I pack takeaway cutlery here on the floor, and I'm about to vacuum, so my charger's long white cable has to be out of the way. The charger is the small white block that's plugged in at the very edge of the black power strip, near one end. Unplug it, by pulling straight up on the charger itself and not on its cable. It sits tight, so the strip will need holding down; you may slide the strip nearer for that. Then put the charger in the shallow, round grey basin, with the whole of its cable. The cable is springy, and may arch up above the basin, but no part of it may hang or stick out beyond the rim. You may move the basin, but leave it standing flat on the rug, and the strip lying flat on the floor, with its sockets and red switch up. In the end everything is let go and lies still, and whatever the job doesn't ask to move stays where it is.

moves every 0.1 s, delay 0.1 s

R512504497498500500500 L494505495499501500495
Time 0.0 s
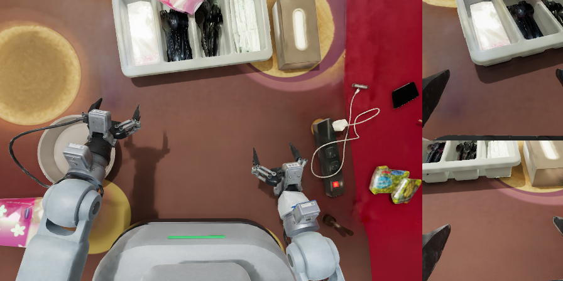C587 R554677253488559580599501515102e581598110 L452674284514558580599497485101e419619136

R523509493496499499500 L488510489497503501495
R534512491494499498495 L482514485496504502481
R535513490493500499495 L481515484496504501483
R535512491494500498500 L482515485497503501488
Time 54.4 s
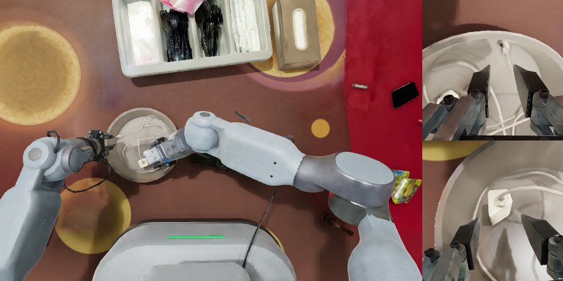C587 R464715238442577472458501591045e581614228 L433712256512598514499486599024e400618159

R518453511 L498444497
R518452510 L497443499
R517452510e526485499 L498445498e472476503
R513460508e520489498 L498455499e470474506
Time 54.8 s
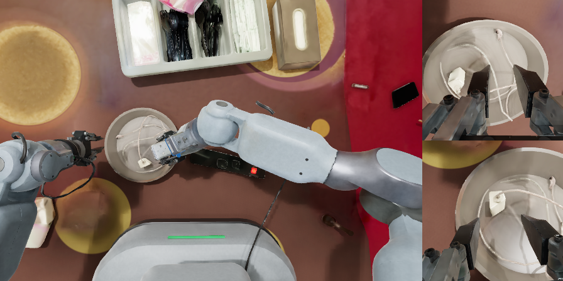C587 R472698242443577472458502591045e592607230 L432690254513598514499486599024e394613158

R510468507 L497464498
R505483503 L500482498
R502494502 L500494500e493493502
Le495495502
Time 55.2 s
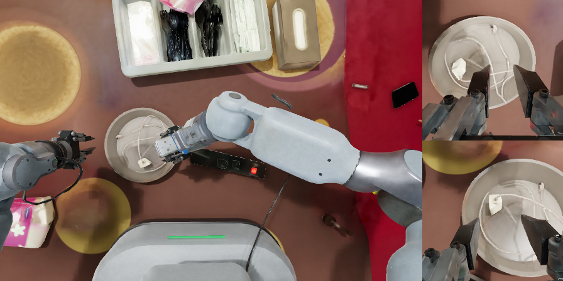C587 R475688245442577473458501591045e598604229 L431679254512598515499485599024e386606159

hold
hold
hold
hold
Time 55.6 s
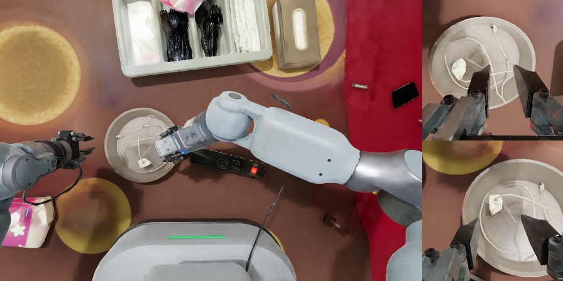C587 R475687245442577473458501591045e598604229 L431678254512598515500485599024e385605160

hold
hold
hold
hold
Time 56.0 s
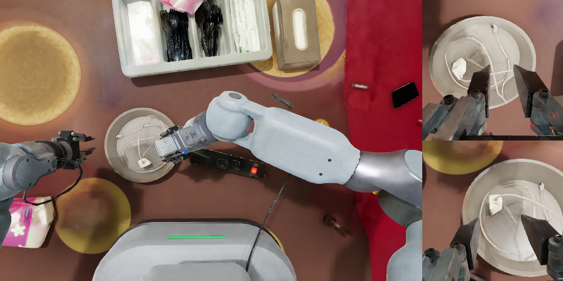C587 R475687245442577473458501591045e598603229 L431679254512598515500485599024e385605160

hold
hold
hold
hold
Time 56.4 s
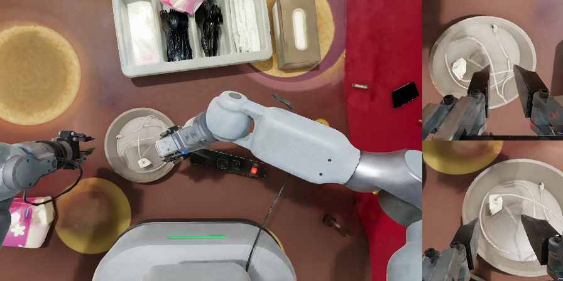C587 R475687245442577473458501591045e598603229 L431679253512598514500485599024e385605160

hold
hold
hold
hold
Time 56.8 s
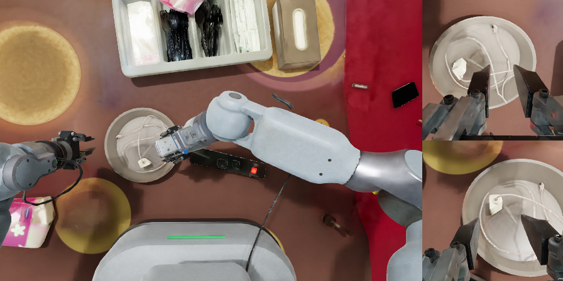C587 R475687245442577473458501591045e598603229 L431679253512598514500485599024e385605160

done
